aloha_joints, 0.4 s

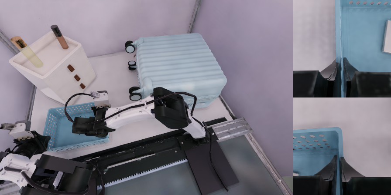R joints 75 126 96 -40 64 72, 249 116 99, 91 -7 -41, -11 -99 -7, 4. L joints 65 50 24 -38 54 54, 180 401 87, 85 -12 -51, -10 -99 7, 3. Camera -116 3 720, 51 -15 -85, -27 -96 0
[1.132, 0.872, 0.415, -0.659, 0.951, 0.950, 0.04, 1.315, 2.197, 1.684, -0.705, 1.115, 1.256, 0.04]

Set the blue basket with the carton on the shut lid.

[1.096, 0.839, 0.864, -1.087, 0.981, 0.912, 0.00, 1.312, 2.174, 2.140, -1.199, 1.114, 1.240, 0.00]
